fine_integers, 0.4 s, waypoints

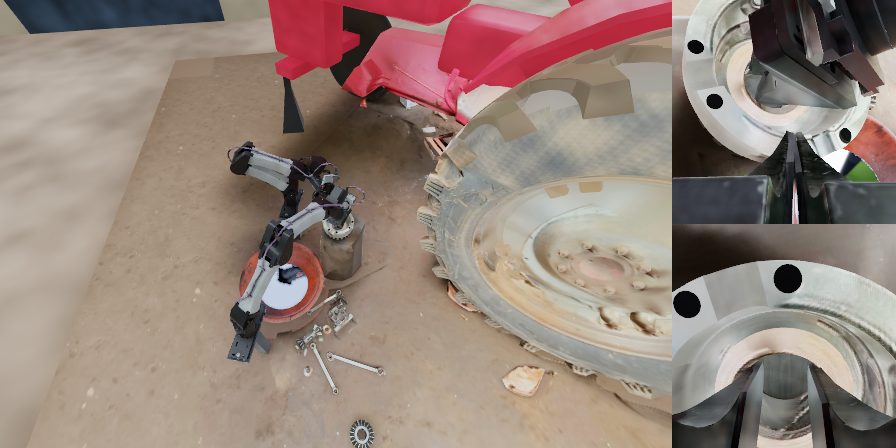R 272 187 361, 25 49 -84, 88 -47 -1, 26. L 218 227 416, 68 -68 -28, -54 -72 44, 0. Camera 375 -549 1354, -10 59 -80, 99 16 0
27185,18687,36116,-23594,-14184,-6915,2644,21815,22666,41596,20405,-3216,12504,0

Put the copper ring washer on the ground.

27154,18513,37710,-23668,-14230,-6892,4603,21244,22954,39966,21035,-2703,11902,0
